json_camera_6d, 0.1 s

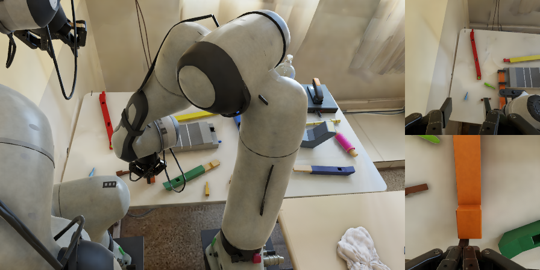R -191 160 1027, -8 77 63, 98 -6 19, 0. L -325 -195 675, -15 29 94, 98 -11 19, 48. Camera 922, 7 -67 -74
{"right": {"position": [-0.191, 0.160, 1.027], "rotation": [-0.181, -0.635, 0.751, 0.981, -0.058, 0.187], "gripper": 0.000}, "left": {"position": [-0.325, -0.195, 0.675], "rotation": [-0.160, -0.950, 0.268, 0.975, -0.111, 0.192], "gripper": 0.048}}

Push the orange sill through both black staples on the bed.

{"right": {"position": [-0.188, 0.152, 1.045], "rotation": [-0.201, -0.622, 0.757, 0.979, -0.098, 0.179], "gripper": 0.000}, "left": {"position": [-0.325, -0.195, 0.674], "rotation": [-0.160, -0.950, 0.268, 0.975, -0.110, 0.192], "gripper": 0.048}}
